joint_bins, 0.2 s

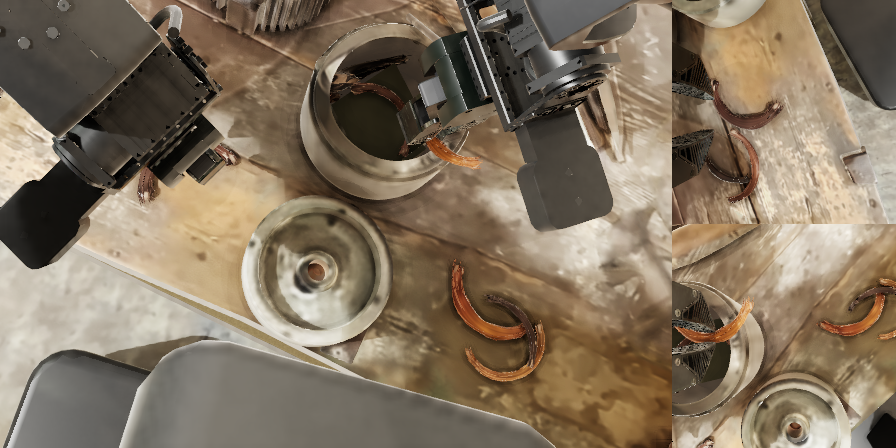R joints -123 -18 132 -94 25 -52 30, 401 -77 119, 1 0 -100, -59 81 0, 10. L joints -91 53 -106 -127 -41 -35 -67, 333 126 64, 23 -4 -97, 45 89 7, 29. Camera 121 56 840, 23 -11 -97, 29 -94 17

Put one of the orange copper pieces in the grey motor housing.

131 137 127 140 125 125 126 0 130 131 127 130 128 126 132 81
